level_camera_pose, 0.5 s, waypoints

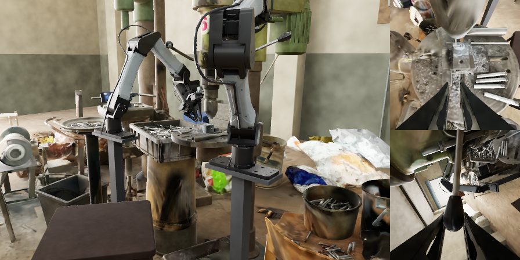R 66 -79 1089, -66 22 71, -6 94 -35, 34. L 15 272 1405, 47 71 -53, -78 4 -63, 23. Camera 486, 0 22 97, 100 0 0
R516480522434522571494594465034 L504568601547571447422504437023

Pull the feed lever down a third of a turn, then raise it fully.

R526466527436519574463577448030 L504573597544571445423499436021
